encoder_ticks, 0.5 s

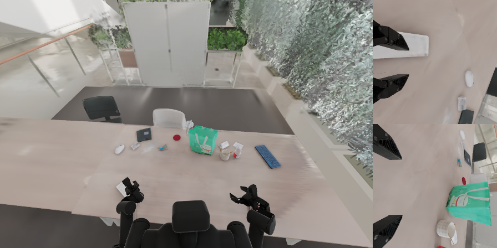R joints 20 -11 -39 -142 12 60 81, 346 -342 188, 65 49 -58, 51 -85 -15, 108. L joints 15 19 24 -126 69 50 64, 387 486 107, 52 52 -68, 73 -69 4, 55. Camera -51 0 1299, 70 2 -71, 3 -100 -1
2280,1918,1599,434,2184,2730,2974,108,2217,2261,2323,612,2838,2612,2774,55

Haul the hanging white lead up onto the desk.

2280,1918,1600,434,2184,2730,2975,108,2300,2238,2325,591,2857,2558,2819,108
